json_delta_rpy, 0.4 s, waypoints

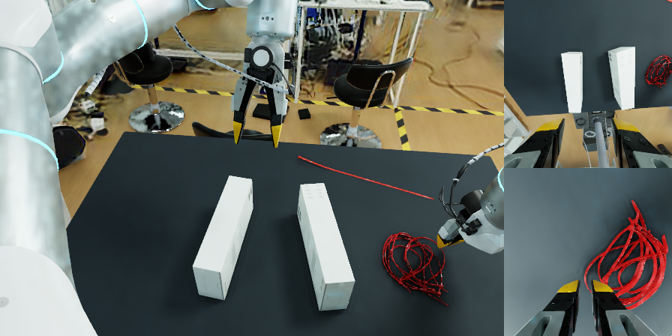R 783 -357 36, 15 5 -99, -40 92 -2, 17. L 781 102 301, -51 2 -86, -5 -100 1, 69. Camera 164 22 792, 73 11 -67, 14 -99 0

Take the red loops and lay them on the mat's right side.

{"right": {"position": {"x": -3.6, "y": -0.2, "z": 29.2}, "rotation": {"roll": -0.1, "pitch": -0.5, "yaw": -0.1}, "grip": 0.50}, "left": {"position": {"x": 0.8, "y": -0.1, "z": 0.1}, "rotation": {"roll": -0.2, "pitch": -0.1, "yaw": -0.4}, "grip": 0.50}}
